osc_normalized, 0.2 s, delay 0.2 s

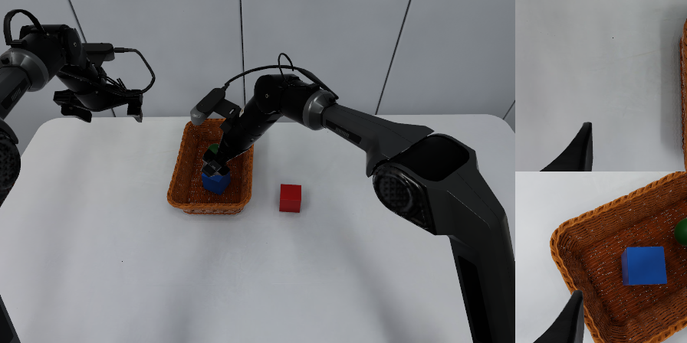R 432 73 166, 25 49 -84, 89 -46 -1, 99. L 492 295 222, 39 1 -92, -1 -100 -1, 99. Camera -89 0 690, 67 0 -75, -1 -100 -1

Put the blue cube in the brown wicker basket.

[0.002, 0.001, 0.000, 0.000, 0.000, 0.000, -1.00, 0.000, 0.000, 0.000, 0.000, 0.000, 0.000, -1.00]
